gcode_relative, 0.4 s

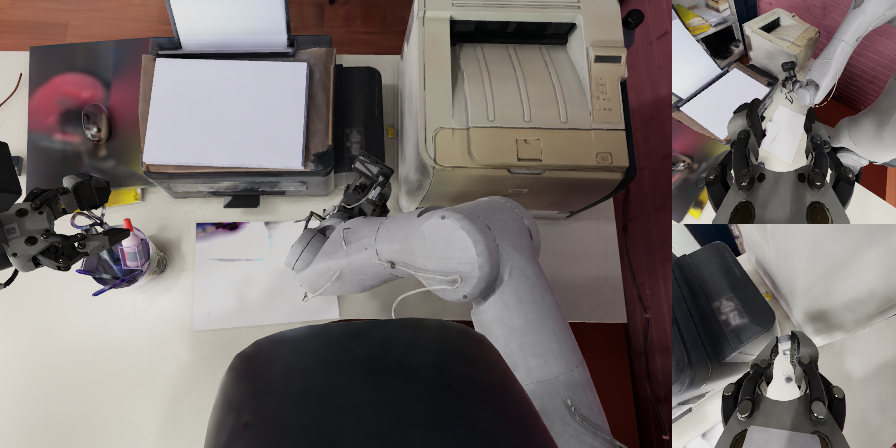R 472 -92 115, 70 -48 -53, -57 -82 -2, 16. L 344 272 457, 38 -85 -36, -88 -46 16, 55. Camera 188 5 1017, 23 -1 -97, -4 -100 0

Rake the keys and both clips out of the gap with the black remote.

T1 G91 G1 X-6.1 Y2.9 Z0.0 A0.1 B0.0 C4.3 S0.0
T2 G91 G1 X0.0 Y0.0 Z0.0 A0.0 B0.0 C0.0 S55.7
